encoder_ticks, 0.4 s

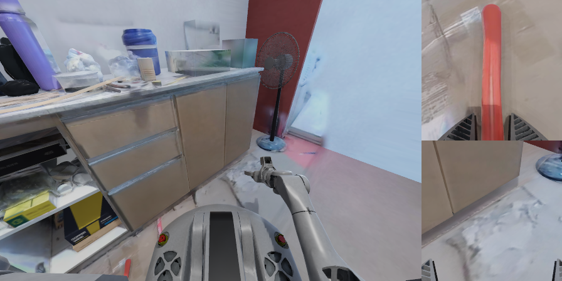R joints -68 1 0 -102 0 -54 1, 500 -225 393, 77 1 -64, 0 -100 -1, 119. L joints 58 39 121 -48 -122 -38 16, 22 473 32, 41 28 -87, 27 -95 -18, 33. Base. Camera -123 26 1034, 84 2 -55, 1 -100 -2
1271,2057,2052,885,2042,1434,2055,119,2703,2486,3421,1504,665,1616,2225,33,0,0,2048

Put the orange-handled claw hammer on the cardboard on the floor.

1271,2057,2052,885,2042,1434,2055,119,2671,2536,3445,1402,693,1592,2273,64,0,0,2048
